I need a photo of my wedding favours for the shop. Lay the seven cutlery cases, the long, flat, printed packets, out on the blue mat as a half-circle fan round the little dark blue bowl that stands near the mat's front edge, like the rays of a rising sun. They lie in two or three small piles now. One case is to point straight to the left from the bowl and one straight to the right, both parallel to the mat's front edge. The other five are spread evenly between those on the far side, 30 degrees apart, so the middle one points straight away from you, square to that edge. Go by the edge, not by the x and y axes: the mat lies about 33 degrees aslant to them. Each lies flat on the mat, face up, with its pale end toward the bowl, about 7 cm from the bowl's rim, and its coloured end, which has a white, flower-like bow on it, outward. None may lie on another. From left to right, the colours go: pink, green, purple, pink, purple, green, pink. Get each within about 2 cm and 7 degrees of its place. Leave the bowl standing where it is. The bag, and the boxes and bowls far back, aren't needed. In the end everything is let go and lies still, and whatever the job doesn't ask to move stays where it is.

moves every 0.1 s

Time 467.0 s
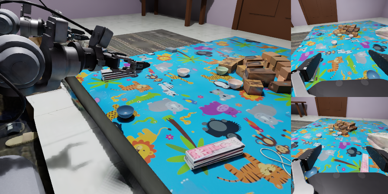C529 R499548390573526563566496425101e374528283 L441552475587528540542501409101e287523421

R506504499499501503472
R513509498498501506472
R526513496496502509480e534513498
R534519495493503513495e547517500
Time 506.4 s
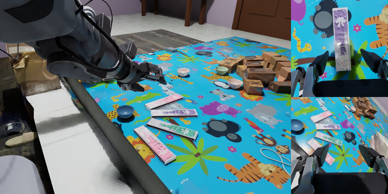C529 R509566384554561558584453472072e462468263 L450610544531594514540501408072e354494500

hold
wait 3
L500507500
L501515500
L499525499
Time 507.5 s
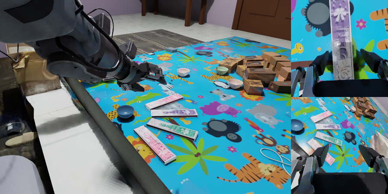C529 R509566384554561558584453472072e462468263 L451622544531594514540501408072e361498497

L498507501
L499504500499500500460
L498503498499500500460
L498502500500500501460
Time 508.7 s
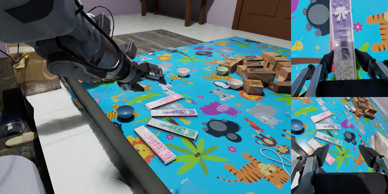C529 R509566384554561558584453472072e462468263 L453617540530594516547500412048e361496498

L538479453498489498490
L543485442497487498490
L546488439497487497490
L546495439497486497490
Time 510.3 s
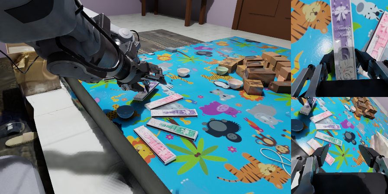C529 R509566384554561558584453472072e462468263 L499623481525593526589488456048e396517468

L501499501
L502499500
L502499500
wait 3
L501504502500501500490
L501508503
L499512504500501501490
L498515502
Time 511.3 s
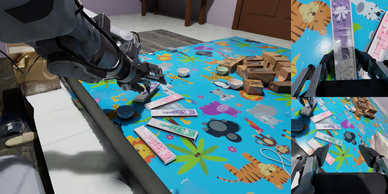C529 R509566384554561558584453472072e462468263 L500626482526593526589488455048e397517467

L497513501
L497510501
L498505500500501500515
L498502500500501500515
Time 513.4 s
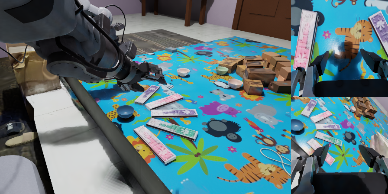C529 R509566384554561558584453472072e462468263 L470611520525596515560497420072e368498495

L459503554502514504500
L459506555502513503500
L465507545501510503500
L470506539501508503500e505484505
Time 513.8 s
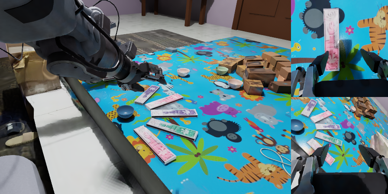C529 R509566384554561558584453472072e462468263 L455613538525596511544499410072e364492499

L482504526501506502500e508486504
L486502522502503502500
L495501509
L499500503
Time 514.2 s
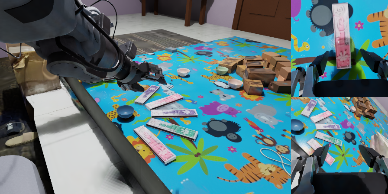C529 R509566384554561558584453472072e462468263 L451614544523597511540500408072e366490499

hold
hold
L501507500
L501515500
L498525499
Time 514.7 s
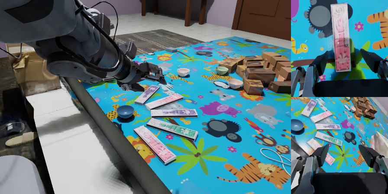C529 R509566384554561558584453472072e462468263 L452617544524596511540500408072e368491498

L496530500
L496525501
L495519502e513508493
L496512503e510503495
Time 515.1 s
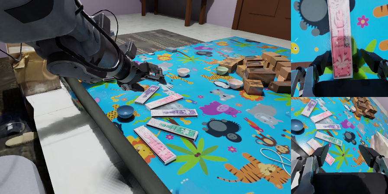C529 R509566384554561558584453472072e462468263 L451626544524597510540500408072e373496495

L496508503
L499503503501500500460
L499502501500500500460
L499501500500500500460
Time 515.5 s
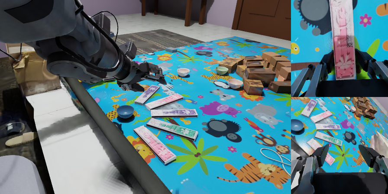C529 R509566384554561558584453472072e462468263 L451627545524596511540500408048e375497494

L499501499500500500460
L499502499500500500460
L499501499500500500460
L499497499
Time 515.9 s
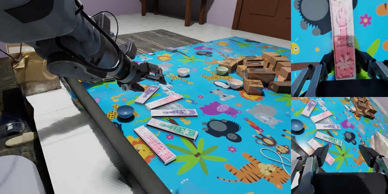C529 R509566384554561558584453472072e462468263 L451627544524596511539501408049e374496495

L499493499
L499483493500505501490
L500474489500509501490
L500475478500517502490e493468513
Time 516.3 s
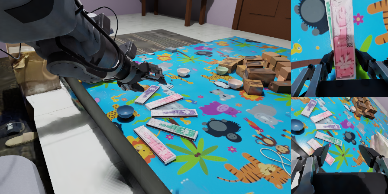C529 R509566384554561558584453472072e462468263 L450620541523597509530501405049e370490498

L498480469500524503490e498468511
L496485465500527503490
L495488465499526502490
L495493465499526502490
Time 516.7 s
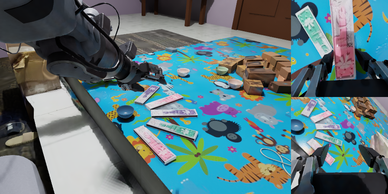C529 R509566384554561558584453472072e462468263 L448615527521598500492501400049e370480501

L496496465499527501490
L496500465499527501490
L496503465499526500490
L497506464499526499490
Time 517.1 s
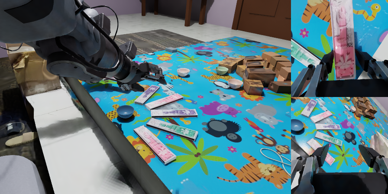C529 R509566384554561558584453472072e462468263 L446616512519598491455500411049e372477501

L495510465499526499490
L495512465498526499490
L495514467498525499490
L495514474499520499490
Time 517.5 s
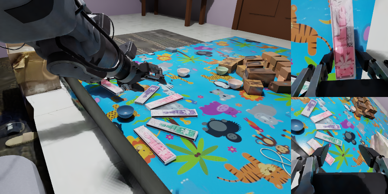C529 R509566384554561558584453472072e462468263 L445621498516597482425500434049e376478500

L496512480499515499490e504509497
L497508487499510499490e500508498
L500504491499506498490
L502501497500503499490
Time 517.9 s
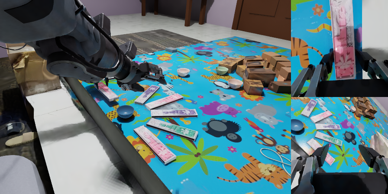C529 R509566384554561558584453472072e462468263 L443624493515597479417501444049e378480499

L502500499
hold
hold
hold
L501504501
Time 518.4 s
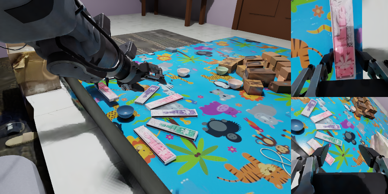C529 R509566384554561558584453472072e462468263 L443624493515597479417501445049e378481499

L501509502
L501512501
L502513501
L502510501
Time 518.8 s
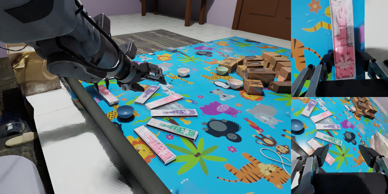C529 R509566384554561558584453472072e462468263 L443629493514597479416500445049e380484497

L502507501
L503503501500500499515
L503500500500500499515
L502500500500500500513
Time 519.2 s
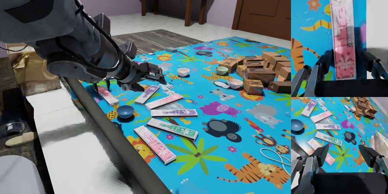C529 R509566384554561558584453472072e462468263 L443630494515597479416501445060e380486497

hold
hold
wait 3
L500495500
L500491500
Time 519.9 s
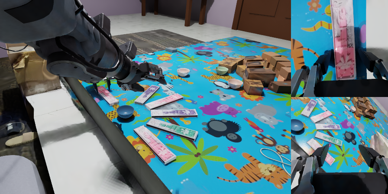C529 R509566384554561558584453472072e462468263 L444629493515597479417500445062e380485497

L501481506501496500500
L501474511501492501500
L503473520501484501510
L504477527501477502510
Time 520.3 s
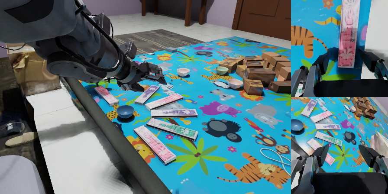C529 R509566384554561558584453472072e462468263 L444621499516597483428499431068e375479500

L503481532502474502507e478495508
L505482534502474501500e478498507
L505485531501473500500
L503489532502473500500
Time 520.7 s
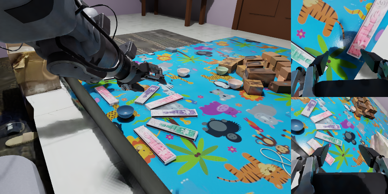C529 R509566384554561558584453472072e462468263 L445614513518598492461500408072e368478502

L502493533501474499500
L502496533501474499500
L501500536501473499500
L502503535501473498500
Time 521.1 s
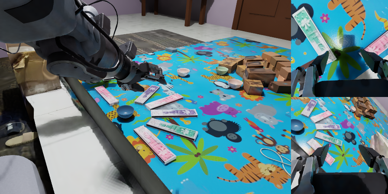C529 R509566384554561558584453472072e462468263 L447613527521598501499501400072e364481502

L500506535501474498500
L500508533501475498500
L500508528501479498500
L501507521500484497500e507505497
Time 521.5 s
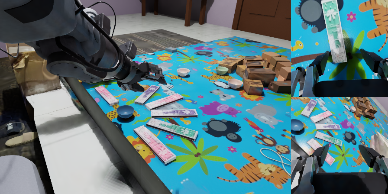C529 R509566384554561558584453472072e462468263 L447616539523597509533501406072e364486501

L500505514500489498500e508500498
L497503513501494500500
L500501507
L500501503
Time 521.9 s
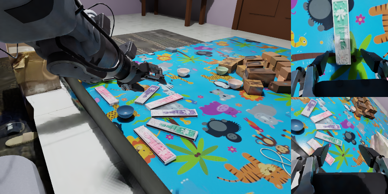C529 R509566384554561558584453472072e462468263 L447617543523597511541500409072e366487500

hold
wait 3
L500507500
L500514500
L499523499
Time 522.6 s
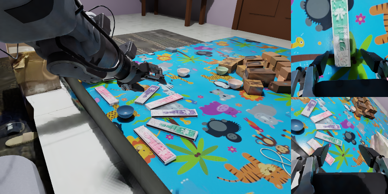C529 R509566384554561558584453472072e462468263 L448621542524596511541500409072e368489499

L498528501
L496525502
L495519503
L496511504
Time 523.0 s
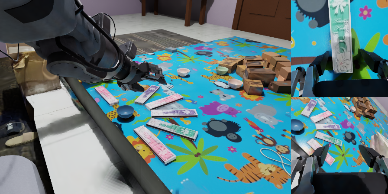C529 R509566384554561558584453472072e462468263 L448629542524596511541500409072e372495496

L497507502e509501497
L498504502501501501460e507498499
L498501503501501501460
L500499502500500500460
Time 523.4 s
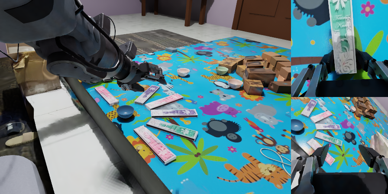C529 R509566384554561558584453472072e462468263 L447631542524597511540500409049e374496495

L499499501500500500460
L499499501501500500460
L499499501501500500460
L500494500
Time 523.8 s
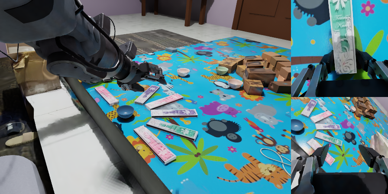C529 R509566384554561558584453472072e462468263 L447631542524597511540501408049e373495495

L501490500
L505483492499495501490
L508477483499491501490
L520475465498484500490
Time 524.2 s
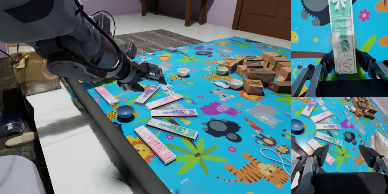C529 R509566384554561558584453472072e462468263 L448624540520597514551502414049e371491498

L525478452497478501490e499491503
L530481441497477501490e508498499
L530482443498476500490
L529489441498475500490
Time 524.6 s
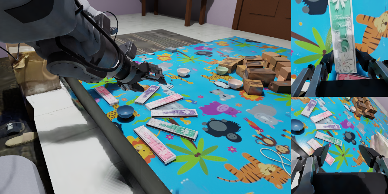C529 R509566384554561558584453472072e462468263 L459616521513597518580501440049e374491497

L526496442499474501490
L526502442500474500490
L525506444501475500490
L522510446501475500490e529533467
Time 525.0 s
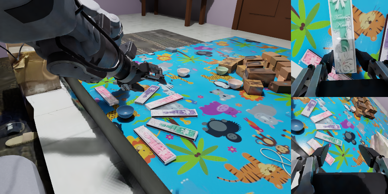C529 R509566384554561558584453472072e462468263 L470617499505597524597502475049e386499488

L522512449501475500490e528535462
L516515457500479499490
L513514467501484499490
L505512483501489501490
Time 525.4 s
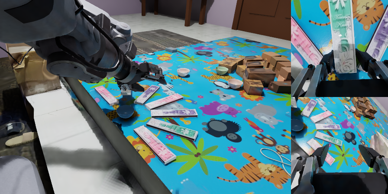C529 R509566384554561558584453472072e462468263 L477622484499597526600500502049e396509476

L502511489500494501490
L498506498500497501490
L498503499
hold
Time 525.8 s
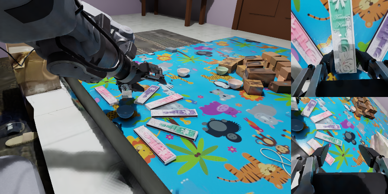C529 R509566384554561558584453472072e462468263 L477624483498597526600501506049e398511472

L500500498
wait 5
L498504499500501500490
L498509499500502500490
L498513500
